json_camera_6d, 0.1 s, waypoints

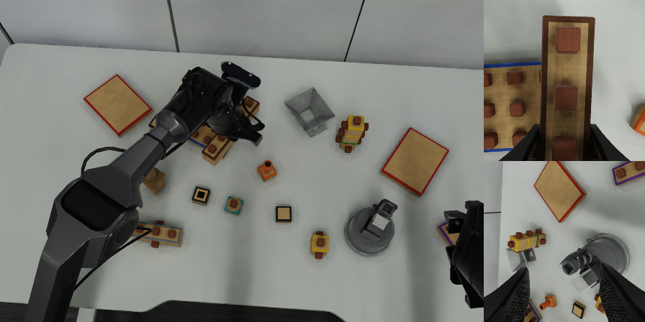R 320 108 719, 4 -28 96, 14 95 27, 51. L -22 -66 966, 15 20 97, 82 52 -24, 31. Camera 943, 0 -40 -92
{"right": {"position": [0.320, 0.108, 0.719], "rotation": [0.989, -0.124, -0.080, 0.141, 0.952, 0.271], "gripper": 0.051}, "left": {"position": [-0.022, -0.066, 0.966], "rotation": [0.555, -0.827, 0.089, 0.818, 0.524, -0.236], "gripper": 0.031}}

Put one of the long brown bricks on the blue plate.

{"right": {"position": [0.310, 0.113, 0.702], "rotation": [0.966, -0.230, -0.116, 0.255, 0.914, 0.315], "gripper": 0.051}, "left": {"position": [-0.028, -0.075, 0.981], "rotation": [0.494, -0.866, 0.084, 0.858, 0.469, -0.209], "gripper": 0.000}}
